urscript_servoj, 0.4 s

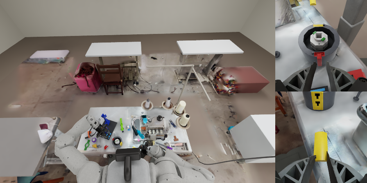R joints -110 -28 58 -134 24 34 13, 225 -42 54, 28 63 -72, 90 -44 -3, 21. L joints 5 -35 30 -70 -45 -33 -75, 349 223 91, -35 -60 -71, -87 49 1, 22. Camera -71 -56 1216, 66 -2 -75, -5 -100 -2
servoj([-1.9148, -0.4948, 1.0140, -2.3370, 0.4198, 0.5896, 0.2195]) # right
rq_move(189) # right
servoj([0.0908, -0.6186, 0.5179, -1.2276, -0.7887, -0.5678, -1.3090]) # left
rq_move(188) # left

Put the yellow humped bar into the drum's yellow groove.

servoj([-1.5665, -0.8145, 0.6782, -2.3697, 0.0991, 0.9140, 0.3998]) # right
rq_move(225) # right
rq_move(184) # left
